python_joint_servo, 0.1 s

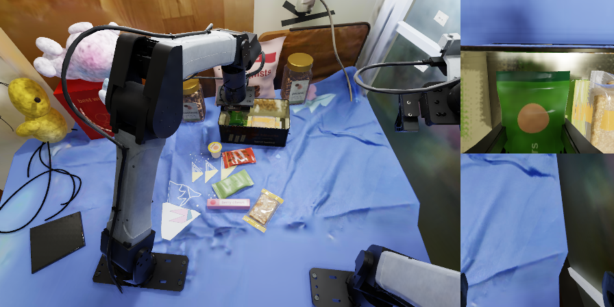R joints -19 68 78 -76 0 -17, 237 -310 237, 38 -13 -92, -6 -99 11, 97. L joints -24 127 108 -60 -4 -22, 438 54 61, 19 0 -98, -1 -100 0, 36. Camera -76 -2 542, 60 10 -79, 10 -99 -5
right.servo_j([-0.323, 1.183, 1.358, -1.328, -0.003, -0.290])
right.gripper.move(0.097)
left.servo_j([-0.411, 2.219, 1.876, -1.054, -0.077, -0.389])
left.gripper.move(0.036)

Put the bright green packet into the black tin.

right.gripper.move(0.098)
left.servo_j([-0.425, 2.230, 1.857, -1.028, -0.076, -0.386])
left.gripper.move(0.000)
